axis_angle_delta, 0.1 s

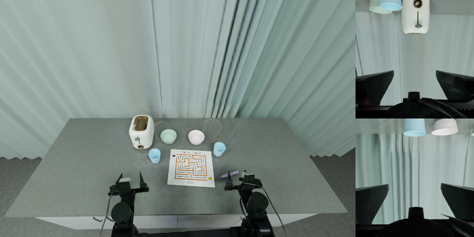R 245 -259 221, 98 -1 -20, 1 100 0, 83. L 245 264 263, 100 5 -6, -5 100 0, 83. Camera -57 64 959, 69 -4 -73, -6 -100 0

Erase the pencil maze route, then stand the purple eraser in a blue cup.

right position: 0.3 -0.2 -0.5; rotation: 0.54 0.71 -0.45 3.7
